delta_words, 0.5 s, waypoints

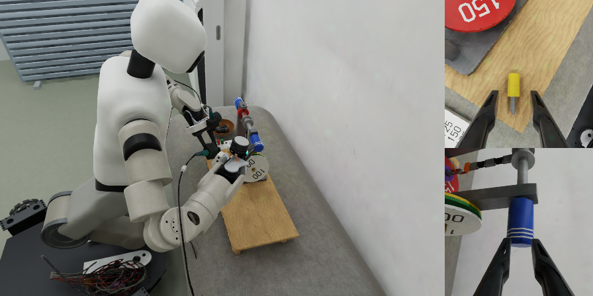R 76 562 632, 45 19 87, 28 -96 7, 16. L -37 722 823, 44 78 -44, -72 0 -70, 28. Camera 827, 0 66 75, 100 0 0

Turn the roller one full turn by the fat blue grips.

R right 4 up 3 near 1 tipaway 0 open 4 L right 0 tipaway 0 close 1
